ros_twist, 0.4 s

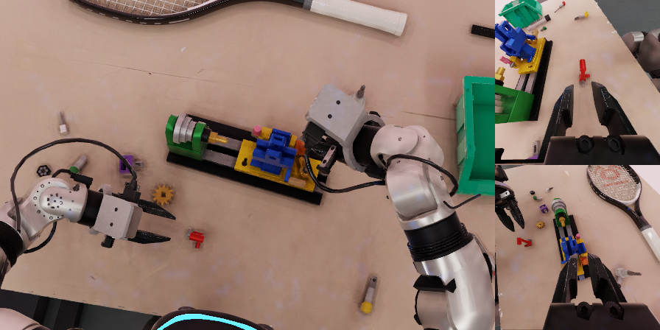R 363 -44 150, 24 67 -70, 95 -32 2, 15. L 211 131 55, 4 -87 -49, -98 7 -20, 26. Camera 81 -19 936, 27 6 -96, 22 -98 0

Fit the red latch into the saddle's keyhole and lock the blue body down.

right_twist: {linear: {x: 0.000, y: 0.000, z: 0.000}, angular: {x: 0.00, y: 0.00, z: 0.00}}
right_gripper: {position: 0.013}
left_twist: {linear: {x: -0.001, y: 0.000, z: 0.000}, angular: {x: 0.00, y: 0.01, z: 0.00}}
left_gripper: {position: 0.026}
